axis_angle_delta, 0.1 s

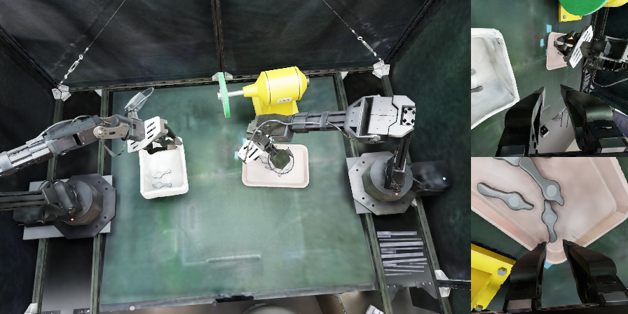R 137 -88 21, 0 0 -100, -68 74 1, 24. L 111 145 213, 5 -68 -73, 6 -72 69, 22. Camera -221 -6 1044, 32 -1 -95, -7 -100 -1

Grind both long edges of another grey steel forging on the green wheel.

right position: -0.3 -0.4 -0.9; rotation: -0.94 0.32 -0.08 1.5; gripper: 2.4
left position: 0.9 -0.6 -0.2; rotation: -0.96 0.10 0.26 4.5; gripper: 2.3
